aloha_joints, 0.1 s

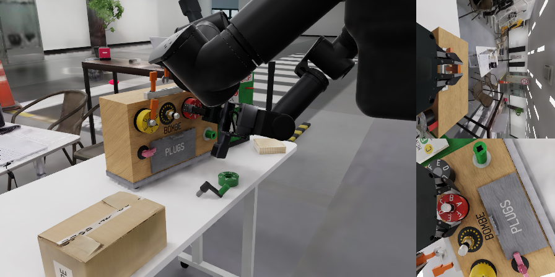R joints -42 -16 97 -60 114 58 53, 555 -79 212, 100 -8 0, 7 93 36, 66. L joints -48 26 -58 -107 72 28 66, 571 14 377, 92 -8 -39, -9 -100 0, 22. Camera -128 780 500, 55 -76 -33, -81 -58 0
[-0.832, 0.459, -1.014, -1.865, 1.262, 0.481, 1.158, 0.20, -0.733, -0.277, 1.688, -1.051, 1.993, 1.005, 0.933, 0.62]

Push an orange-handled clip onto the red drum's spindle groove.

[-0.783, 0.498, -1.019, -1.988, 1.278, 0.483, 1.232, 0.10, -0.733, -0.277, 1.688, -1.051, 1.993, 1.005, 0.933, 0.52]
